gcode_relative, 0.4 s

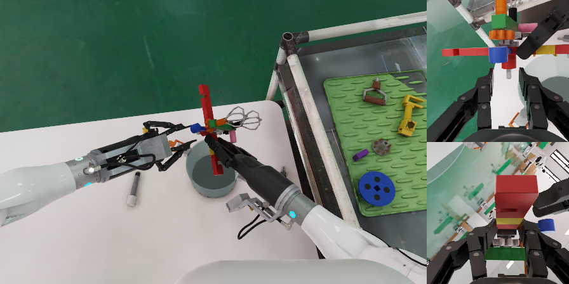R 580 0 249, 68 68 -27, -31 60 74, 26. L 587 61 271, 52 -71 -47, -83 -31 -45, 32. Camera 235 -3 1037, 40 1 -92, 2 -100 0

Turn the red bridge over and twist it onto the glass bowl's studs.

T1 G91 G1 X0.0 Y0.0 Z0.0 A0.0 B0.0 C0.0 S0.0
T2 G91 G1 X6.9 Y-9.4 Z-5.4 A-0.1 B0.3 C0.4 S32.9
